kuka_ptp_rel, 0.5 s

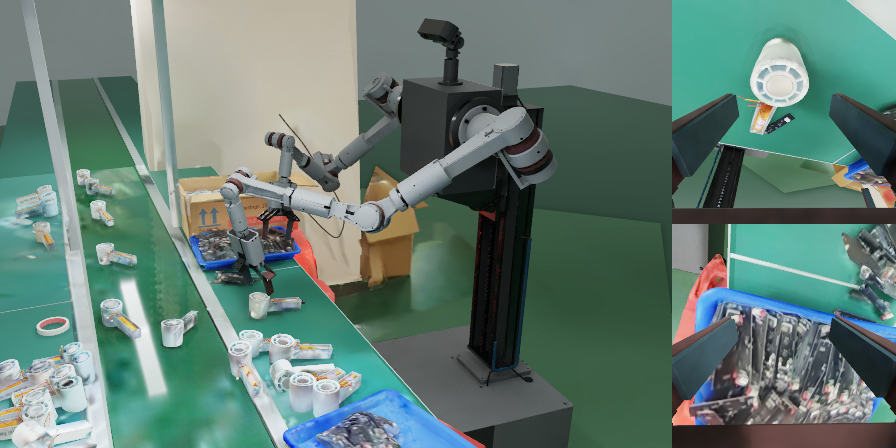R joints 130 -60 -111 -106 48 116 -70, 427 -314 77, 19 10 -98, 95 22 20, 78. L joints -142 -109 127 -46 -37 101 -70, 565 29 81, -25 -19 -95, 47 -88 6, 78. Camera 942 1677 880, -32 -88 -34, -94 34 0

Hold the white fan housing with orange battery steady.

R: PTP_REL {A1 15.17, A2 -25.08, A3 -12.05, A4 26.48, A5 -6.78, A6 1.18, A7 -24.36}
